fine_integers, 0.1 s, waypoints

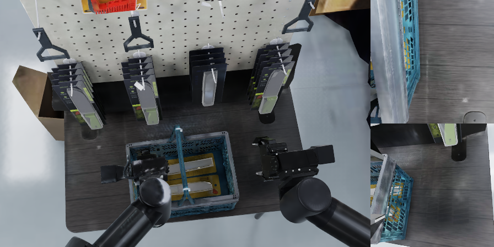R 461 -176 229, 33 18 -93, -94 -2 -34, 73. L 503 133 82, 27 8 -96, 96 5 27, 74. Camera 137 57 1412, 35 -4 -94, -10 -99 0
46130,-17648,22945,-20110,19076,-1677,7273,50344,13276,8190,20342,21712,3671,7360

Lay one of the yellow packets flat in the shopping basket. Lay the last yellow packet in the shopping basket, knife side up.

46158,-17724,23019,-20164,19236,-1781,7273,50731,13248,11877,20299,21560,3928,7350
